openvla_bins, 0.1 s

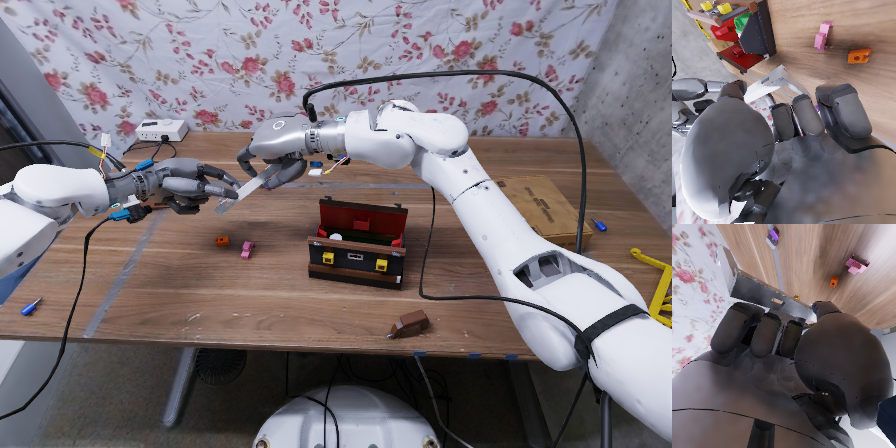R -147 -87 662, -37 44 82, 75 67 -2, 16, tips -37 -148 233, -38 -175 234, -13 -138 139, 5 -143 129, 24 -149 124. L -198 -58 665, 89 41 20, -10 -27 96, 34, tips -57 146 225, -56 188 225, -25 148 130, -6 153 123, 13 163 111. Camera 617, -1 -69 -73

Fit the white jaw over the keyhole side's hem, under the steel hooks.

128 128 128 128 128 128 0 128 128 128 128 128 128 128 128 128 128 128 128 128 128 128 121 125 126 128 128 128 99 128 128 128 128 128 128 128 128 128 128 128 128 128 128 128
